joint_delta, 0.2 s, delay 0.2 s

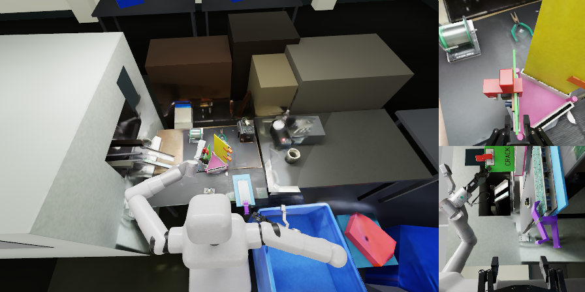R joints -55 68 -18 -93 106 11 71, 156 -249 68, 56 83 -2, -1 -1 -100, 61. L joints -76 38 82 -104 -119 32 58, 521 51 170, 63 -23 -74, -33 -94 1, 19. Camera -110 -30 1330, 53 -2 -85, -6 -100 -2

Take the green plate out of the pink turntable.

R500500500500500500500501 L496500496497492502507481
